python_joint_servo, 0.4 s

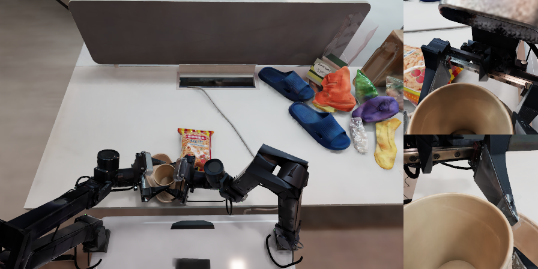R joints 55 107 28 67 -23 -7, 192 84 76, 19 96 -22, 98 -20 -1, 82. L joints -20 58 14 13 52 27, 188 93 107, 22 -92 -33, -97 -24 2, 86. Camera -127 -15 869, 53 -2 -85, -2 -100 2
right.servo_j([0.964, 1.871, 0.480, 1.168, -0.397, -0.117])
right.gripper.move(0.082)
left.servo_j([-0.345, 1.011, 0.239, 0.220, 0.901, 0.477])
left.gripper.move(0.086)

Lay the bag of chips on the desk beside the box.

right.servo_j([0.968, 1.865, 0.481, 1.169, -0.420, -0.126])
right.gripper.move(0.084)
left.servo_j([-0.345, 1.008, 0.242, 0.225, 0.914, 0.476])
left.gripper.move(0.088)
